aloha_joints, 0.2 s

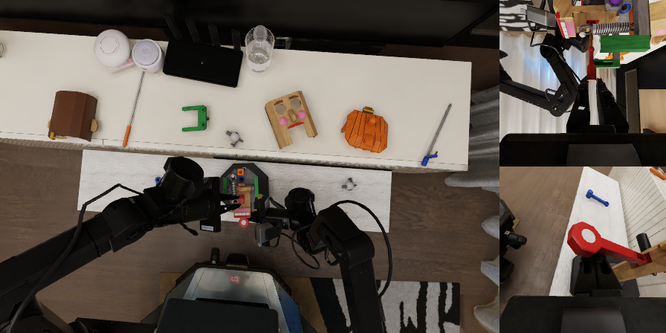R joints 25 136 -46 -65 51 -70, 287 -20 -19, -2 96 -28, 94 11 32, 0. L joints -45 101 -88 23 -11 -136, 340 -7 210, 9 -70 -71, 99 12 1, 11. Camera 384 -34 870, 5 1 -100, 8 -100 -1
[-0.785, 1.765, -1.535, 0.402, -0.200, -2.369, 0.12, 0.442, 2.382, -0.802, -1.131, 0.894, -1.214, 0.00]

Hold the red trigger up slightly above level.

[-0.776, 1.772, -1.516, 0.381, -0.209, -2.358, 0.00, 0.442, 2.382, -0.802, -1.131, 0.894, -1.214, 0.00]
